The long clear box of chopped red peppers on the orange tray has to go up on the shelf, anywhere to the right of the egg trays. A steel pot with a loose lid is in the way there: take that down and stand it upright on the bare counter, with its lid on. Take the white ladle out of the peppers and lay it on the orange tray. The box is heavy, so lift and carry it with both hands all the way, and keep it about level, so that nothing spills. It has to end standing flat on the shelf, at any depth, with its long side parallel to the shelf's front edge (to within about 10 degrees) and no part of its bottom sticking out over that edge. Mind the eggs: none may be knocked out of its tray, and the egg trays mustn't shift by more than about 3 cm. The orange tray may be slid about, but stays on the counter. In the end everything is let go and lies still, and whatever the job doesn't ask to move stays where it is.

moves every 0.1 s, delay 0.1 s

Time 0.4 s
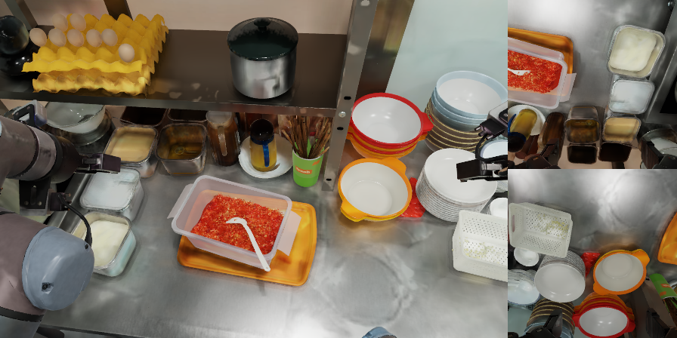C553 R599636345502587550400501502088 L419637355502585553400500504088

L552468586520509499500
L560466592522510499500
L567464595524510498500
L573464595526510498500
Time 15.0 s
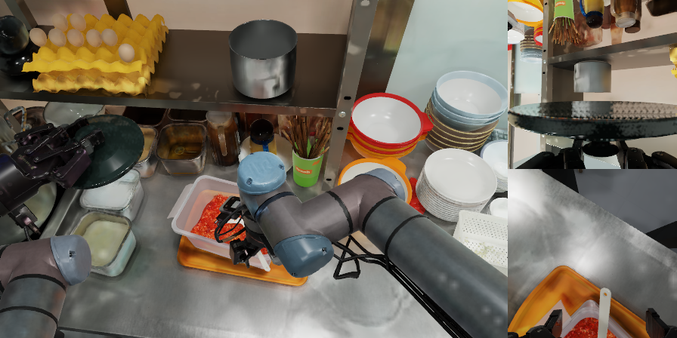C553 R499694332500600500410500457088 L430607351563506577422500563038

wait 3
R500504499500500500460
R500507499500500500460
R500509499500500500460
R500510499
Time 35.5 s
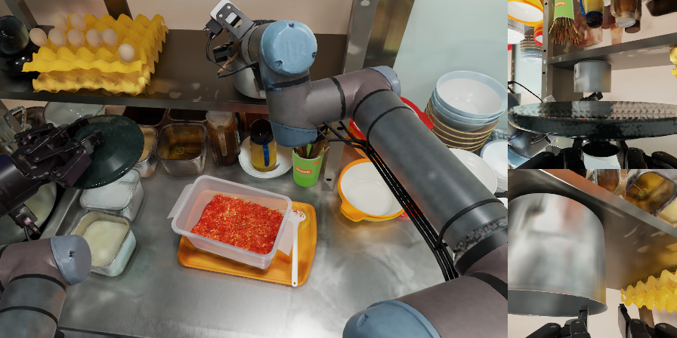C553 R484620425465550579409500460035 L430607351563506577422500563038

R495505508
R495506507
R496506506
R496506505
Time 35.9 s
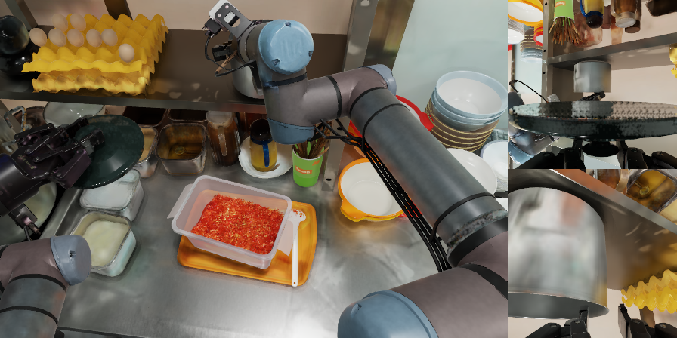C553 R483621427465550579409500460035 L430607351563506577422500563038

R496505504
R496505504
R497504503
R497504503
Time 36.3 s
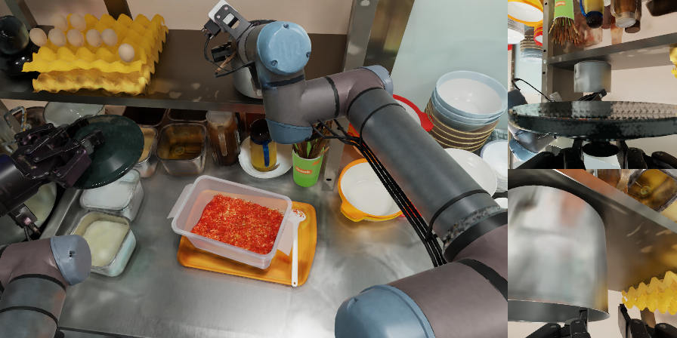C553 R482623429465550579409500460035 L430607351563506577422500563038

R497503503
R497503502
R497503502
R497503502
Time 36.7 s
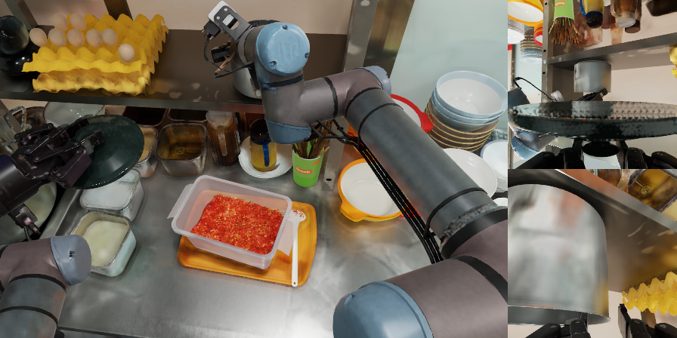C553 R482624430465550579409500460035 L430607351563506577422500563038

R497503502
R497502502
R498502502
R498502502
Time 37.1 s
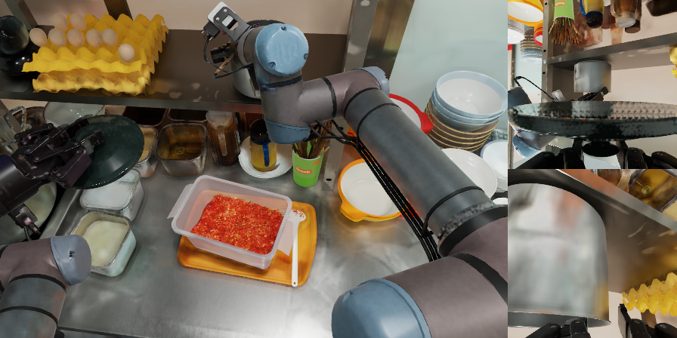C553 R482624430465550579409500460035 L430607351563506577422500563038

R498502502
R498503502
R498502502
R498502501
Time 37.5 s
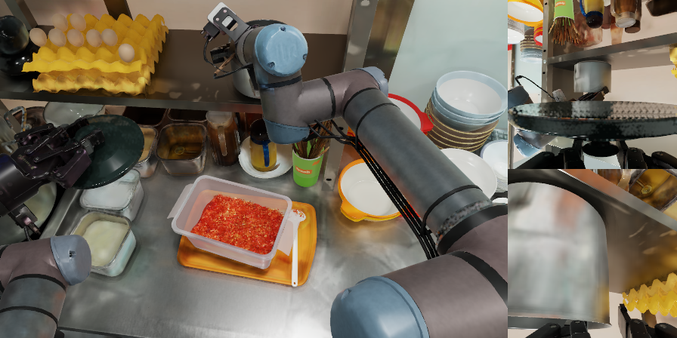C553 R481625431465551579409500460035 L430607351563506577422500563038

R498501500
hold
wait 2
R499500500500500500465
R499500500500500500465
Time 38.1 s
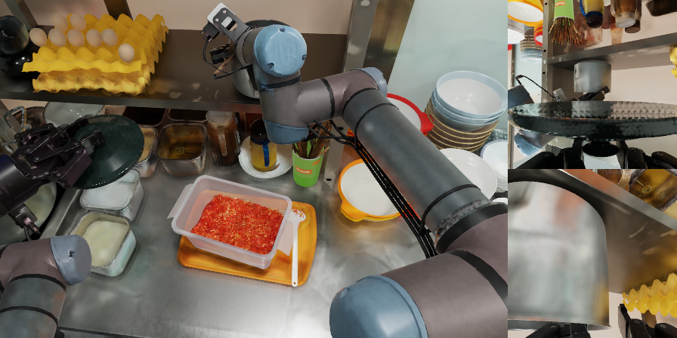C553 R481625431465550579409500460035 L430607351563506577422500563038

R499500500500500500465
hold
R500500500500500500475
R500500500500500500489
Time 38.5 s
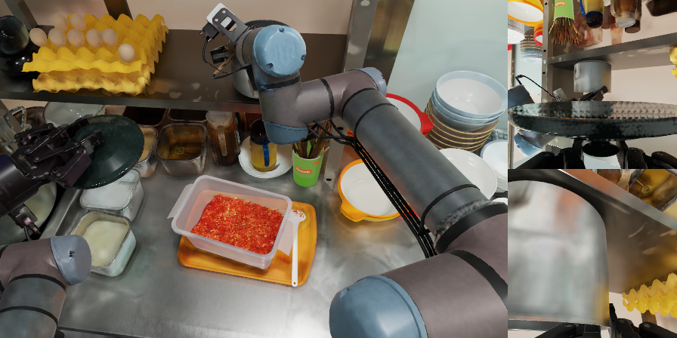C553 R481625431465550579408500460010 L430607351563506577422500563038

R500501500500500500492
R500501500500500500492
R500501500500500500492
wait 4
R501496500501500496492
R501490500503500493492
R501485500505500489492
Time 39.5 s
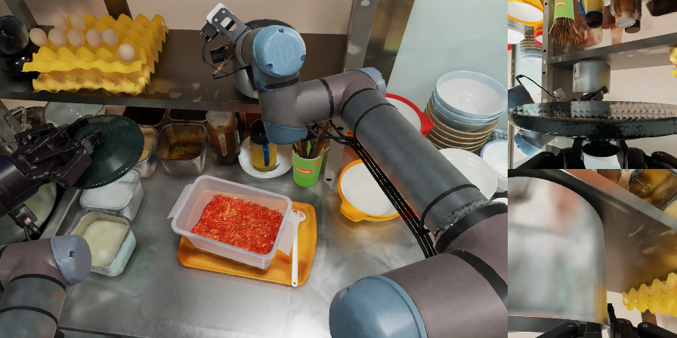C553 R481625431466550579408502460009 L430607351563506577422500563038

R501480500506500487492
R501482500505500490492
R500486500504500493492
R500491500503500496493
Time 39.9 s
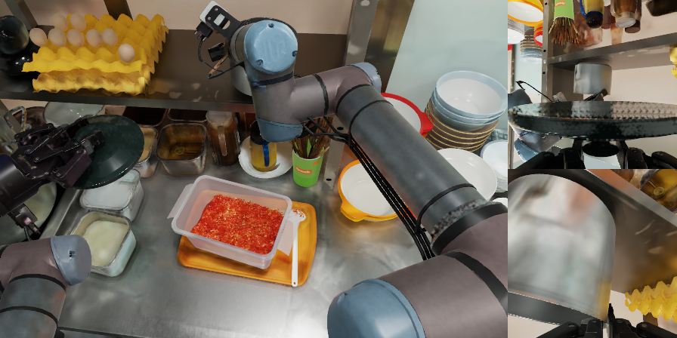C553 R481622431470550581409511460007 L430607351563506577422500563038

R500493500
R500495500
R500495501
R500495501
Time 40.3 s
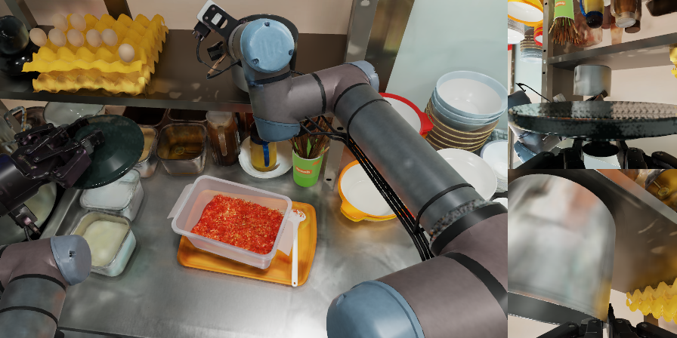C553 R481621431472550582409514460007 L430607351563506577422500563038

R500496501
R501496500
R501496500
R504495494500502500493
R512494478497507500493
R526492454494514501493
R543489424492522501493
R562489395491530501493
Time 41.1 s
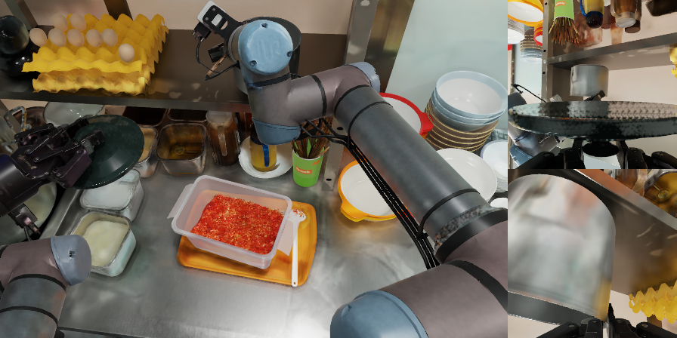C553 R483621426476552582407513465007 L430607351563506577422500563038

R554491411493525500493
R569492394494530499493
R582494382496533498493
R568496403498527498493
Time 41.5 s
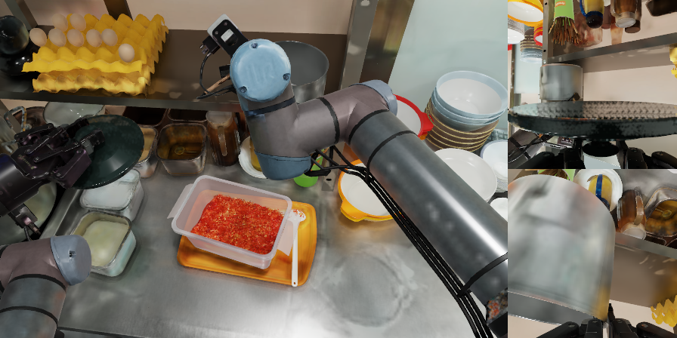C553 R496619403494558581402510486007 L430607351563506577422500563038

R580497392500529498493
R586498390503529497493
R570499413503523497493
R572499413505523497493
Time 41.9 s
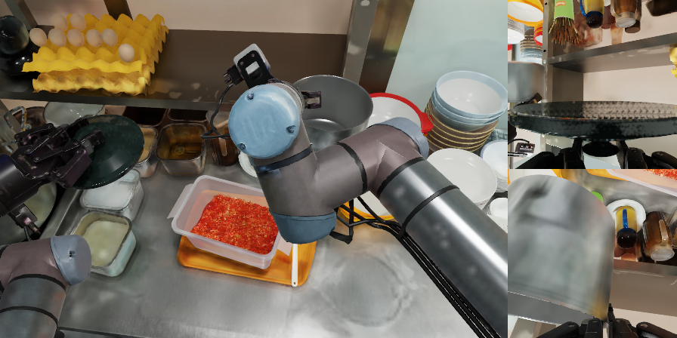C553 R514619377516559579401512510007 L430607351563506577422500563038

R566500423505520496493
R555500437505516497493
R539499455504511498493
R524499473503507499493
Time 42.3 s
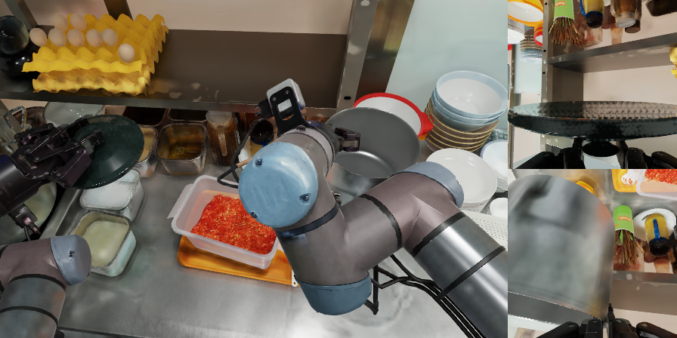C553 R529619358531555577405514527007 L430607351563506577422500563038

R513498485502504499493
R507498493
R504498496
R502498498
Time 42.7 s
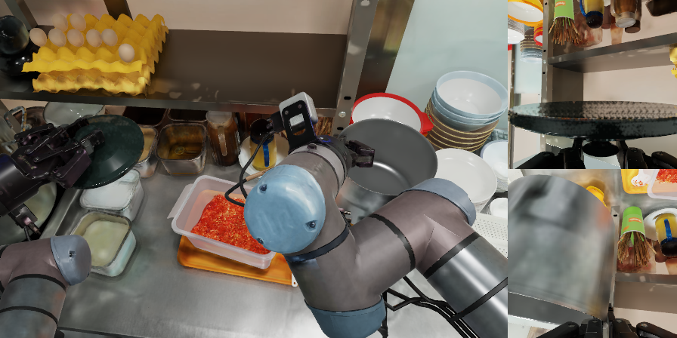C553 R533619353535554577406515532007 L430607351563506577422500563038

R502498499
R501498499
R501498499
R502504502
R504524510500504500493
R509552520500508501493
R518587529499514501493
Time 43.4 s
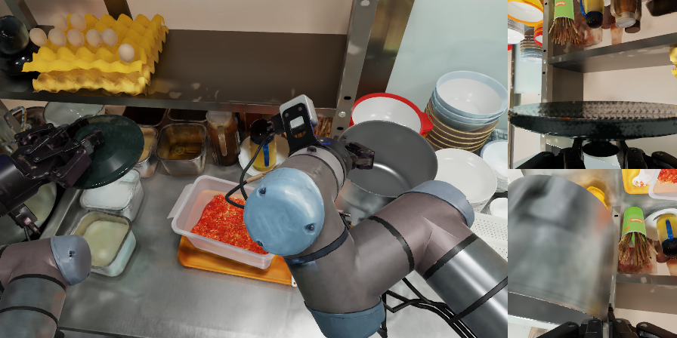C553 R534621353535554577407515533007 L430607351563506577422500563038

R529619532499519501493
R526600525499516501493
R538617518500518500493
R549629507500521500493
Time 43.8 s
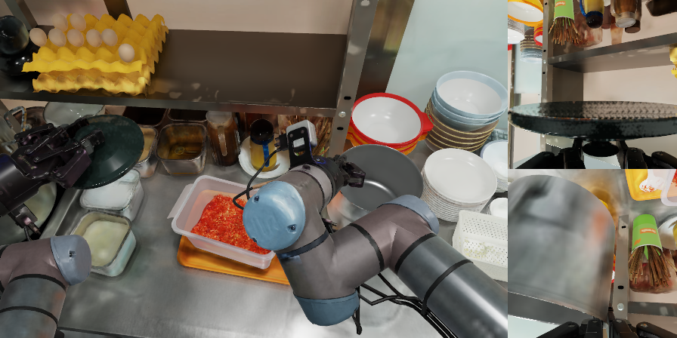C553 R539645360544555571411515544007 L430607351563506577422500563038

R543604503500517500493
R554614491500519500493
R561615478501520499493
R551590478501516499493
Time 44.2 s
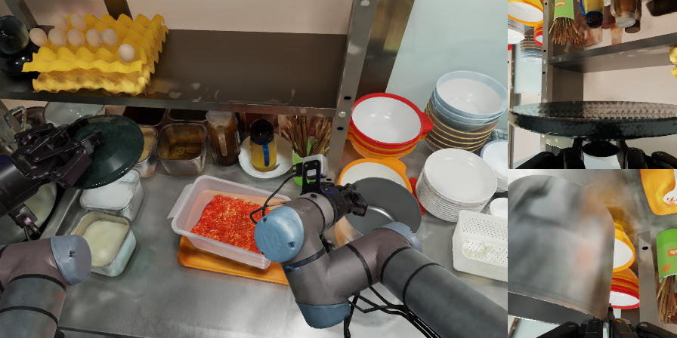C553 R549673361555555563419515557007 L430607351563506577422500563038

R556590468501517499493
R555581461501517499493
R553572459501516499493
R543556464501513499493
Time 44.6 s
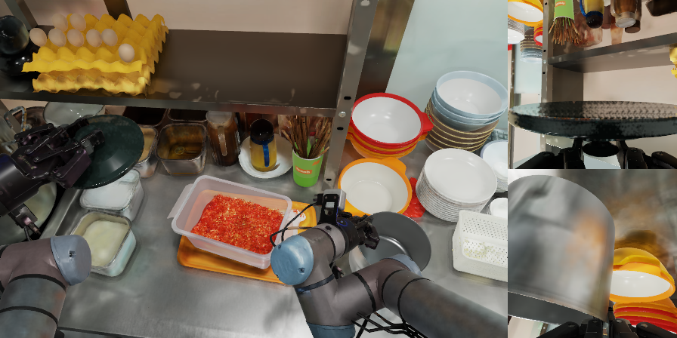C553 R562696354563554555428515568007 L430607351563506577422500563038

R530536474501509499493
R518520484501505500493
R510509492
R505503496
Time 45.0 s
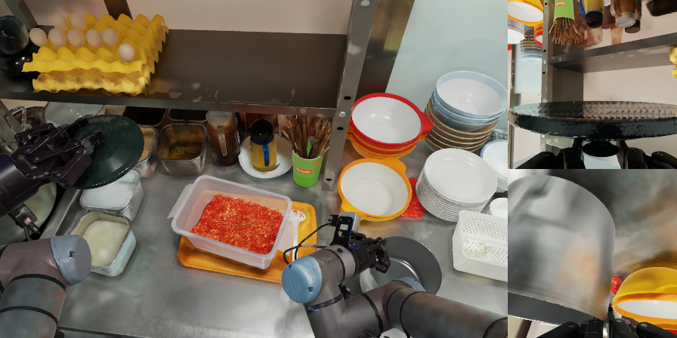C553 R570708346568554550434515574007 L430607351563506577422500563038

R503501499
hold
hold
hold
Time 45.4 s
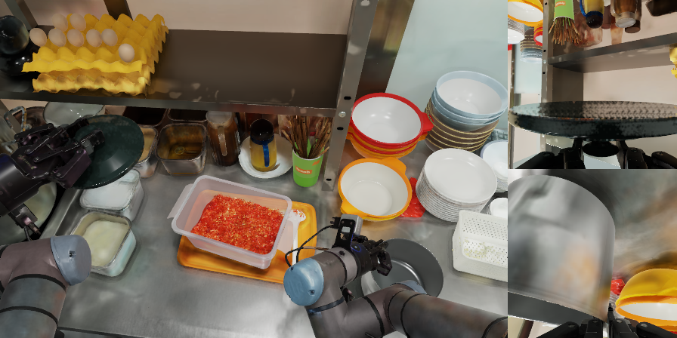C553 R571708345568554550435515574007 L430607351563506577422500563038

hold
R501500500
R500501500
R500502500
R500503500
R500503500
R500504500
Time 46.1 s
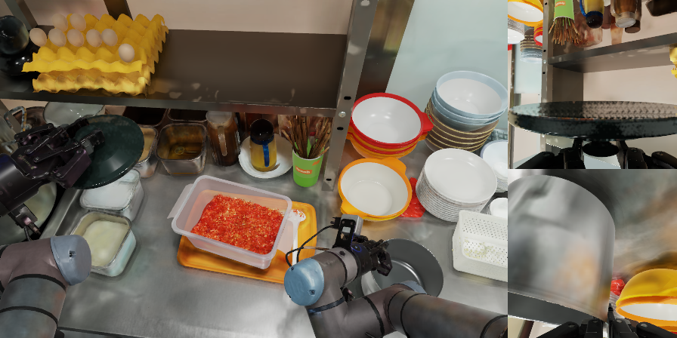C553 R571708346568554549435514574007 L430607351563506577422500563038

R500504500
R499504500
R499504500
R499504500
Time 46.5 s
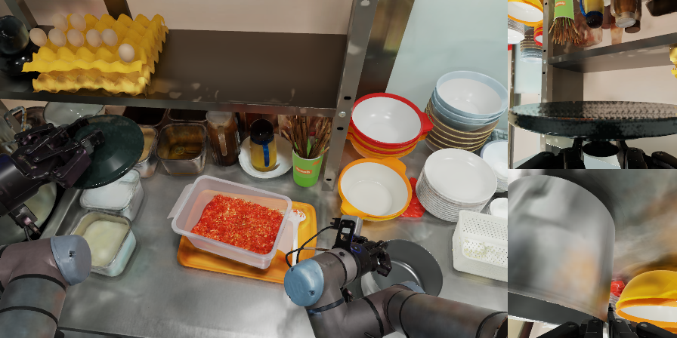C553 R571709346568554549435514574007 L430607351563506577422500563038

R499504499
R499504499
R499504499
R499503500
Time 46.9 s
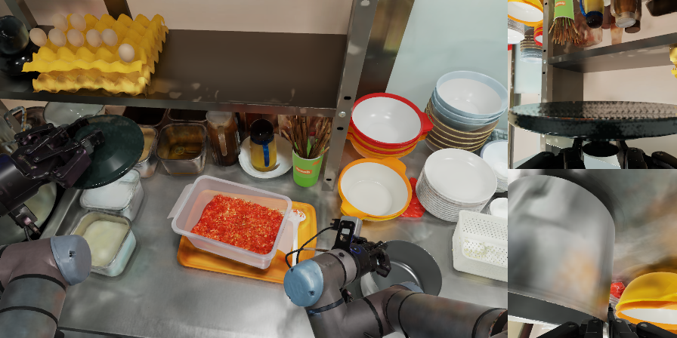C553 R571711345568554549435514575007 L430607351563506577422500563038

R500502500
R500502500
R500503500
R500502500
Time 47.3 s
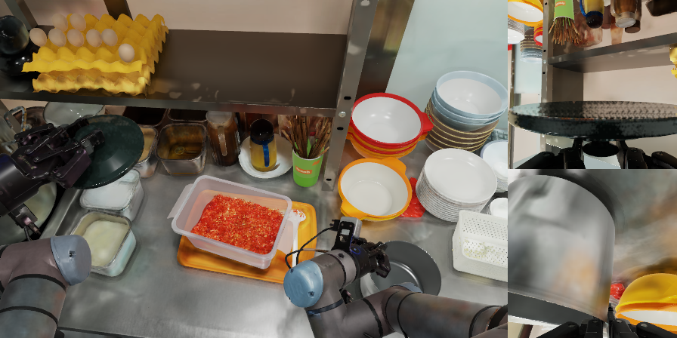C553 R571711346568554549435514575007 L430607351563506577422500563038

R500503500
R500503500
R500502500
R500503500
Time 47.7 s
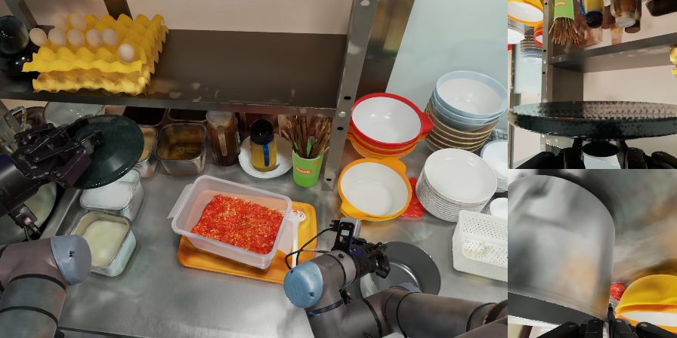C553 R571712346568554549435514575007 L430607351563506577422500563038

R500503500
R500502500
R500502500
R500503499
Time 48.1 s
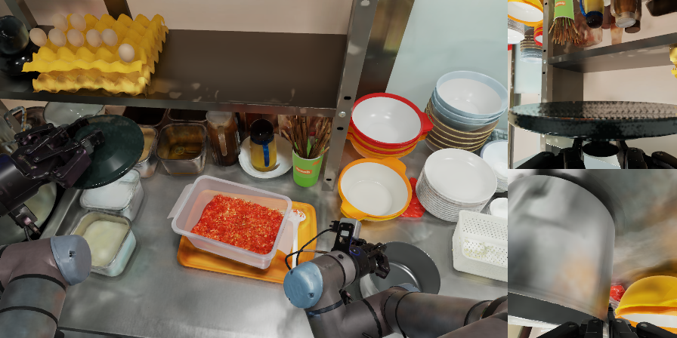C553 R571712346568554550435514575007 L430607351563506577422500563038

R500502499
R500500500
hold
R500499500
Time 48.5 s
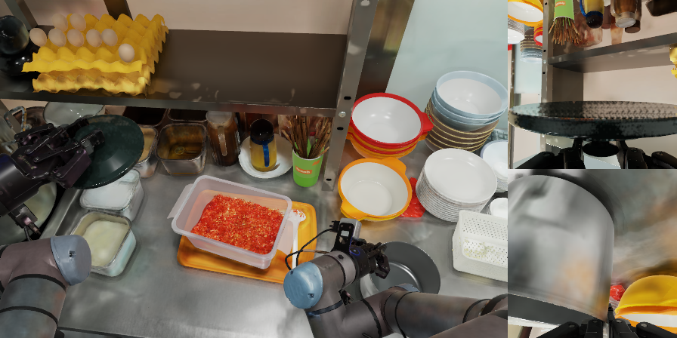C553 R571713346568553550435514575007 L430607351563506577422500563038

R500498500
R499497501
R499497501
R499497501
R499498501
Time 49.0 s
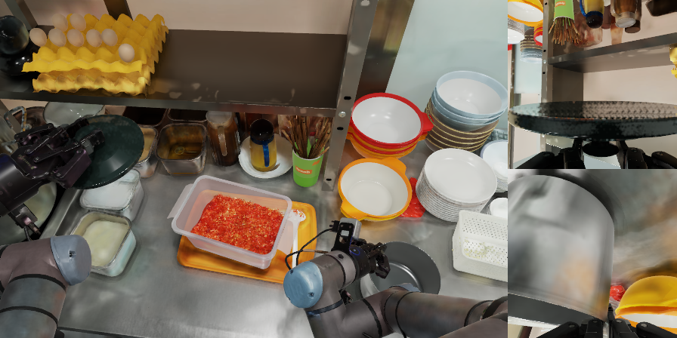C553 R571712346568554549435515574007 L430607351563506577422500563038

hold
R499499501501500500520
R500499500501500500520
R500499500501500500520
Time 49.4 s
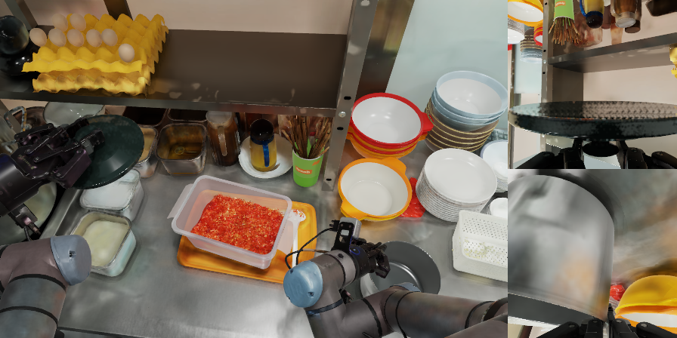C553 R571712346568554549435515575007 L430607351563506577422500563038

R500499500501500500520
R497484498500500500514
R495469496
R491448501499497502540
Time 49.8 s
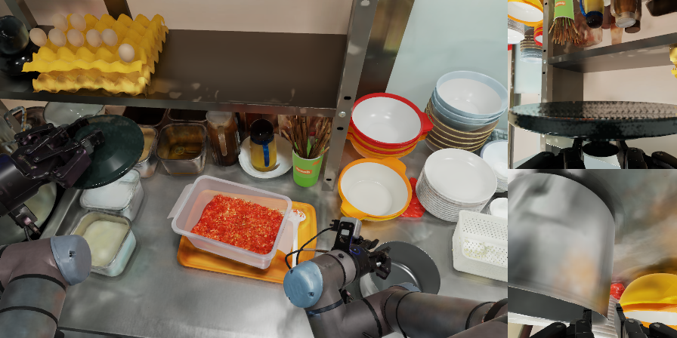C553 R571711346569553550435514575027 L430607351563506577422500563038

R488432506499495504540
R486423513498492506540
R484418518497490507540
R484416522497489508535
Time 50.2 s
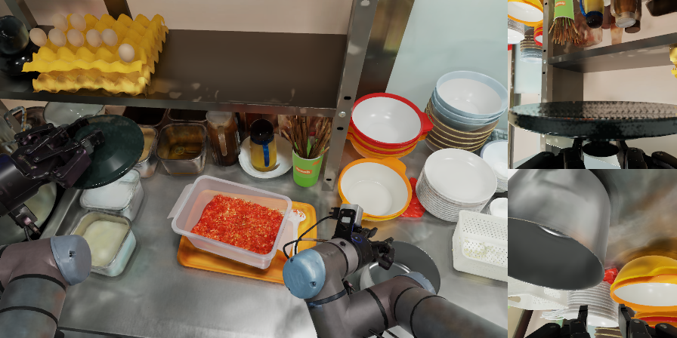C553 R568697347565555552432513572043 L430607351563506577422500563038

R484414524497488509520
R484414525497488509505
R488434519498491507500
R488434519498491507500
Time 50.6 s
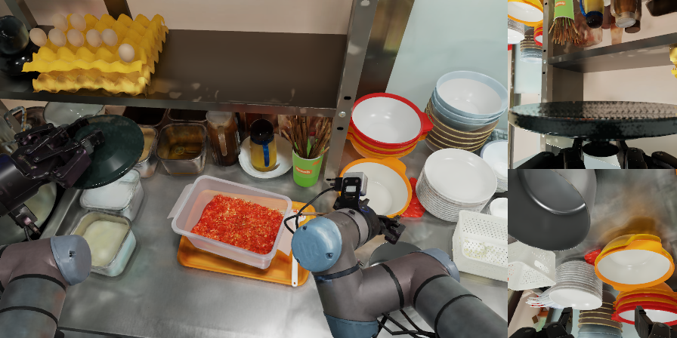C553 R565677353556561556425509565070 L430607351563506577422500563038

R488432520498491507500
R486426522497490508500
R485421524497489509500
R484418525497488509500
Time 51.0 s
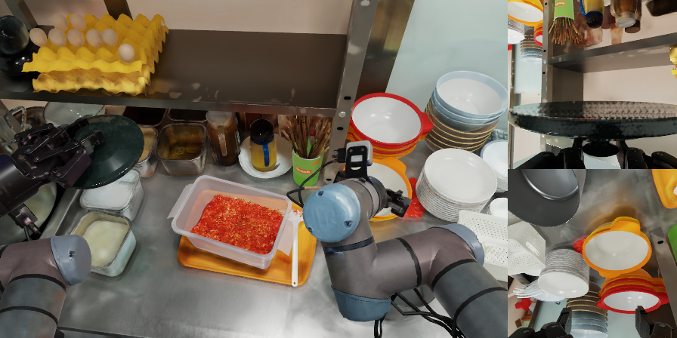C553 R561658359547566559419505558070 L430607351563506577422500563038

R486425522498489508500
R488434519498490507500
R491453513499493505500
R494470508499496503500
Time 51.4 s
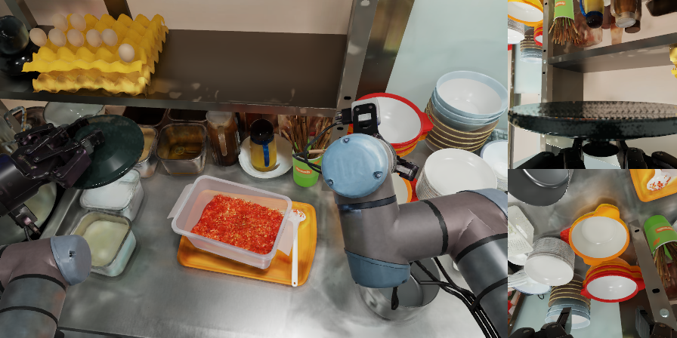C553 R558642364538569561414501551070 L430607351563506577422500563038

R497483505499498502500
R498492502
R499497502
hold
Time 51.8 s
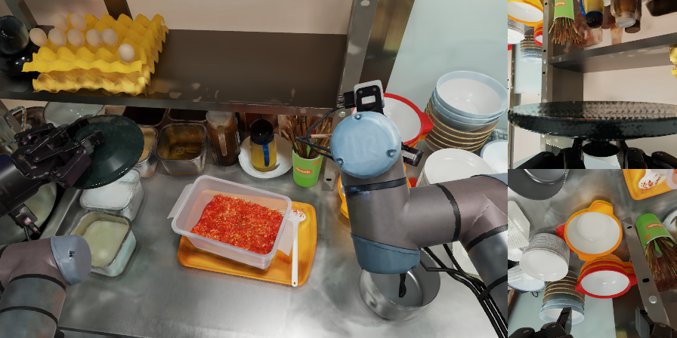C553 R557636365535571562413500549070 L430607351563506577422500563038

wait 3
L502501502
L507504509500501500490
L515509520500503500490
L527516533500505500490
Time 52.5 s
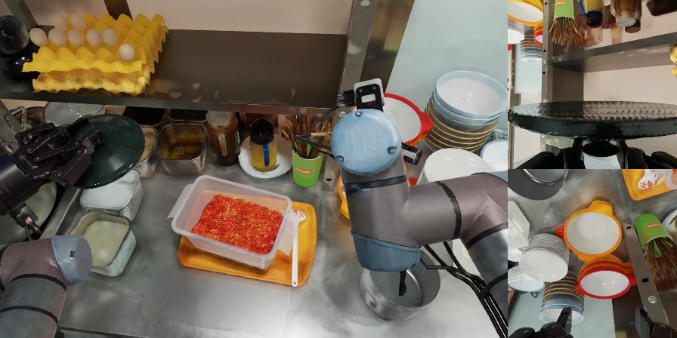C553 R557636366534571562413500549070 L431607352563506577423500563038

L541523545500507500490
L557530556500509500490
L576537563500510500490
L596545565499512500490
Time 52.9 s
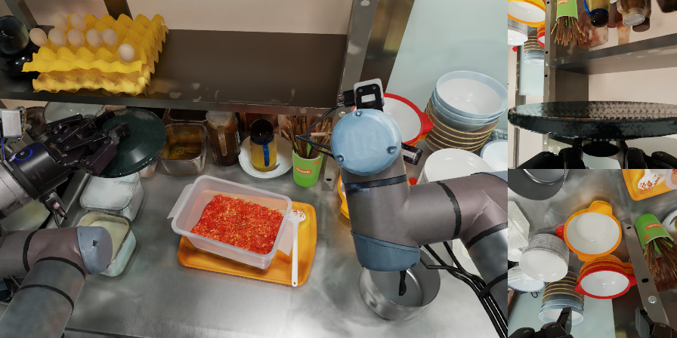C553 R557636366534571561413500549070 L442613363568506573427500568038

L580537550499509500490
L595543546500510500490
L612550540500511501490
L592541529500509501490
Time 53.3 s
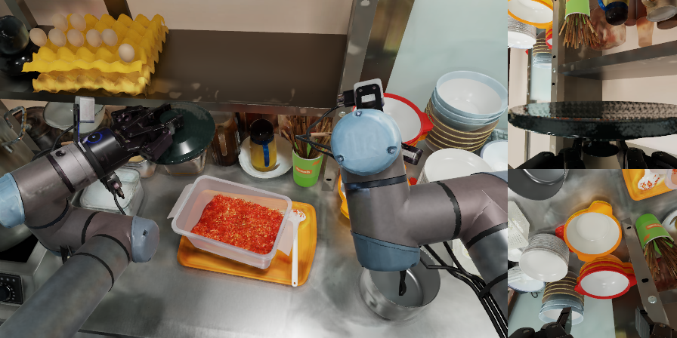C553 R557636366534571561413500549070 L461622375573506568432500574038

L613550523500511500490
L630558512500512500490
L607548506500510500490
L625556494500511500490
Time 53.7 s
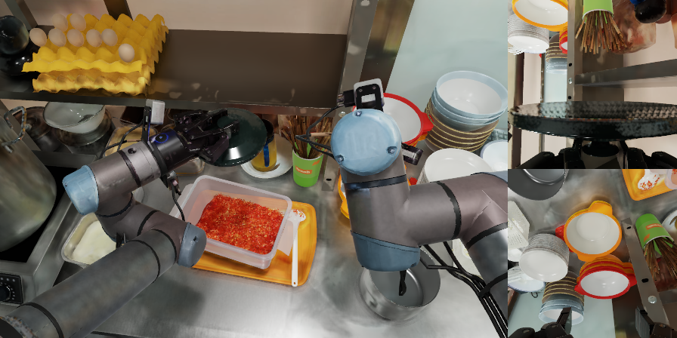C553 R557636366534571561413500549070 L488634381579507561439500579038

L592542492500508500490
L610551479500509500490
L625561464500511500490
L603550467500509500490
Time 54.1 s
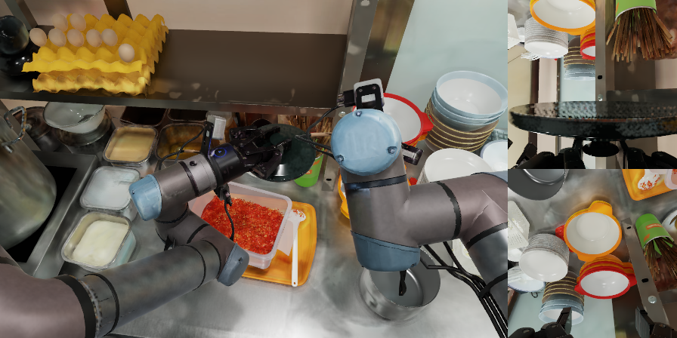C553 R557636366534571562413500549070 L514646378584507554446500584038

L613558451500510500490
L615563437500511499490
L591551446500509499490
L593555434500510499490
